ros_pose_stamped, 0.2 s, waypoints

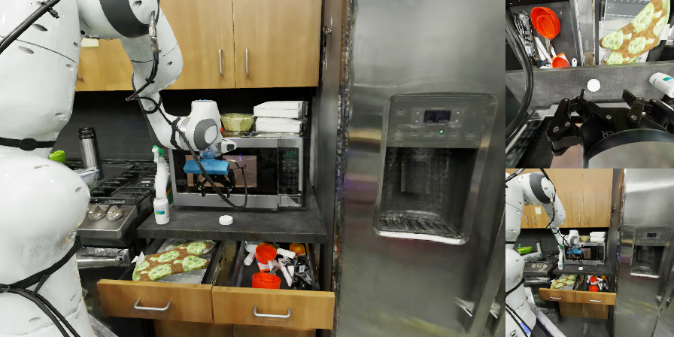R 590 129 128, 17 8 -98, -38 92 1, 87. Camera -137 -482 498, 81 51 -27, 52 -85 -2
pose: {position: {x: 0.5904, y: 0.1290, z: 0.1277}, orientation: {x: -0.193, y: 0.976, z: 0.023, w: 0.093}}
gripper: {position: 0.0866}

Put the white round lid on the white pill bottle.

pose: {position: {x: 0.6176, y: 0.1287, z: 0.1006}, orientation: {x: -0.215, y: 0.971, z: 0.022, w: 0.101}}
